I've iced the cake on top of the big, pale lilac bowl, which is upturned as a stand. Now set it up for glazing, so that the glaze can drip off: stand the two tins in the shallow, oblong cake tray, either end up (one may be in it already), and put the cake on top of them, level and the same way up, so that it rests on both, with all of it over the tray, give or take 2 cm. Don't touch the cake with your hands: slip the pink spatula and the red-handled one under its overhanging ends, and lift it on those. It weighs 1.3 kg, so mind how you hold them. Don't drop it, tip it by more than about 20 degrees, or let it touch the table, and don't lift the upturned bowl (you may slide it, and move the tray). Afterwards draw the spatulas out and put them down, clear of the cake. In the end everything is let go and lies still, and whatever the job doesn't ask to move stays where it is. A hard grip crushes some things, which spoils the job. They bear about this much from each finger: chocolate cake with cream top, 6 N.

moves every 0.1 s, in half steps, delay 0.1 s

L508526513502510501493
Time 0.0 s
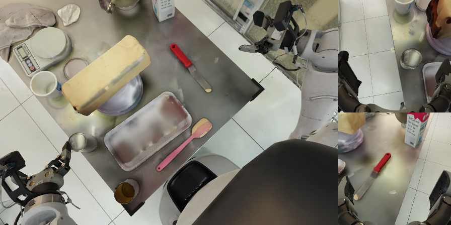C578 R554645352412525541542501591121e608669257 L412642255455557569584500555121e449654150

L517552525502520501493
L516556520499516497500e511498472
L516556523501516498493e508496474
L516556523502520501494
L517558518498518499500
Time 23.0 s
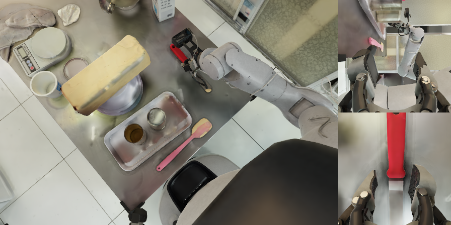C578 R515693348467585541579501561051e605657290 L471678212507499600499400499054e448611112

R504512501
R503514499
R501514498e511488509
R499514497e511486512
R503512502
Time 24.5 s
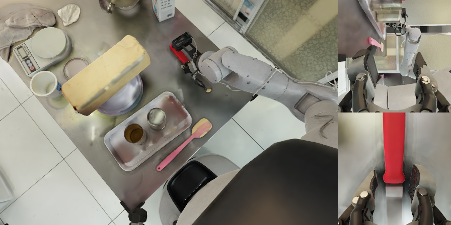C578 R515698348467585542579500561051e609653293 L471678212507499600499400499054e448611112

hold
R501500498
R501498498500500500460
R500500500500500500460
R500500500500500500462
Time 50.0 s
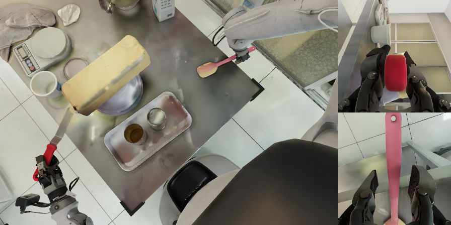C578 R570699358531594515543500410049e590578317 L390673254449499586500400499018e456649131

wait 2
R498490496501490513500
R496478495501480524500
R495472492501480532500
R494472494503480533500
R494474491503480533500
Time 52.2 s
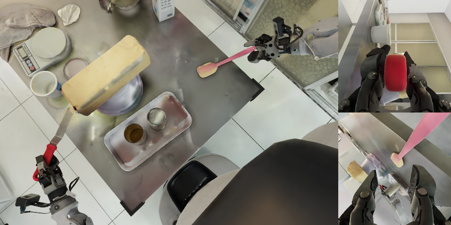C578 R570682353423561519546573450050e629579297 L390673254449499586500400499018e456649131

R520520492511498534500
R519522493514500533500
R519526493518502531500
R516532494519504529500e499578516
R514538493521506526500e497582512
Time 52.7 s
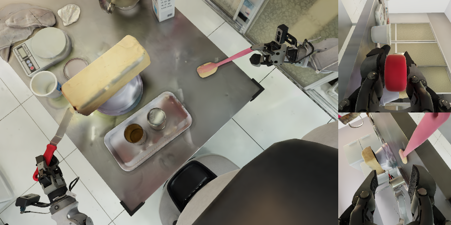C578 R575685353409532525521591464050e632595299 L390673254449499586500400499018e456649131

R517548489525508521500
R513546492525510516500
R506540494521510511500
R503532495518508509500
R509520494512508503500e531550449
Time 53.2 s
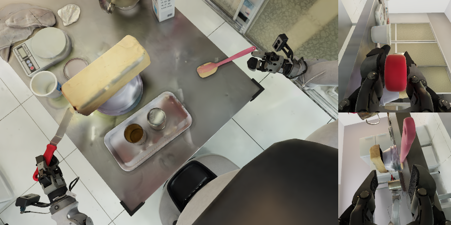C578 R576692352406510534504598482050e632614298 L390673254449499586500400499018e456649131

R519520496513510502500e534548441
R524518499514512500500e529548440
R519518500511512502500
R507514500509508504500
R502512504512506503500
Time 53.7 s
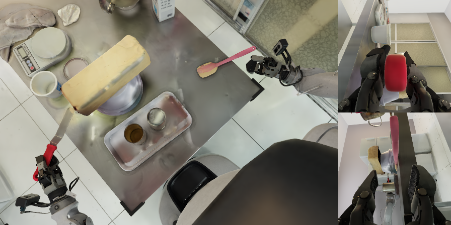C578 R578697351408505540502600492050e637624288 L390673254449499586500400499018e456649131

R501510506512506503500
R501506506507504504500
R501500503
Re503510488
Re502506489
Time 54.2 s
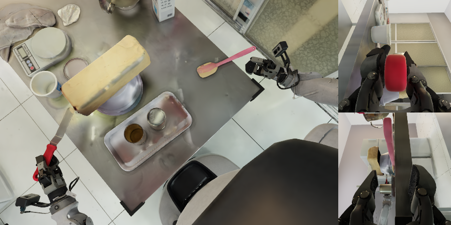C578 R578699352409501542501600498050e637631283 L390673254449499586500400499018e456649131

hold
hold
hold
hold
hold
hold
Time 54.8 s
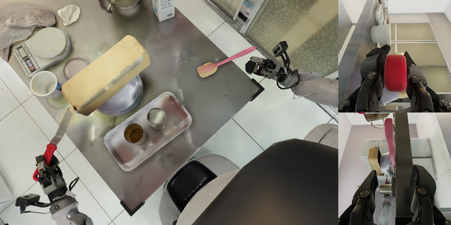C578 R578699352409501542500600498050e637632282 L390673254449499586500400499018e456649131

hold
hold
R475500517
R451498535500502500500
R439492542
R440490540e484536492
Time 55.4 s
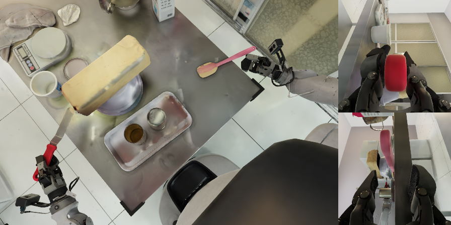C578 R572699356410502543501600498050e636634283 L390673254449499586500400499018e456649131

R451492530e486540481
R465488527504504505500
R481494514502502501460
R492498505502502501460
R498500499500500500462
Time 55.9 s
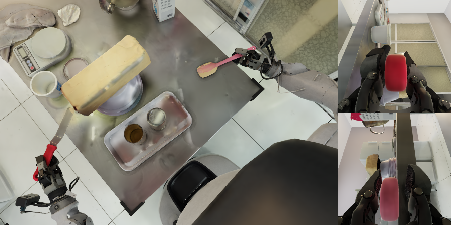C578 R563698362410501544500600499028e633639282 L390673254449499586500400499018e456649131

R499502497500500500482
R500500500500500500491
R500500500500500500491
R500502500500500500491
R498470503
R494438506
R465426506501504498491e533452490
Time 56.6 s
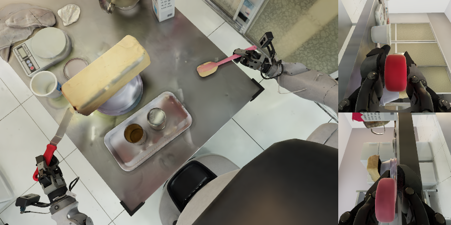C578 R563694362411500545500600499009e634637282 L390673254449499586500400499018e456649131

R440436501501510498491e526470481
R435446498501514503491
R432460494499512502491
R437468494500510500491
R434472495502510501491e495518492
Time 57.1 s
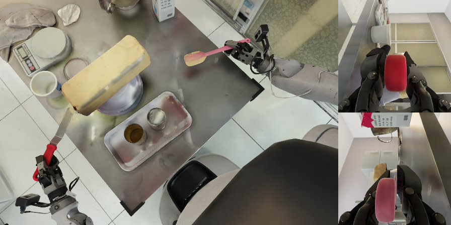C578 R549682363416502554501600498009e639630281 L390673254449499586500400499018e456649131

R430478497502514501491e489532491
R432478498501514506491
R430480495501514503491
R430484497501516503491
R431482496502514504491
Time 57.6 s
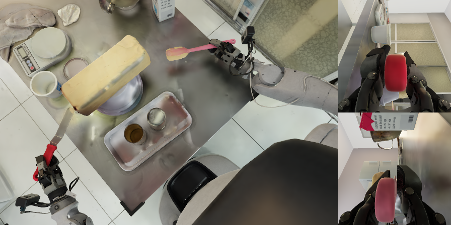C578 R535679363423503564503600498009e636635281 L390673254449499586500400499018e456649131

R456488498501508503491
R463486498499506504491
R466490501501508503491
R463490498501506503491
R471492500501506503491
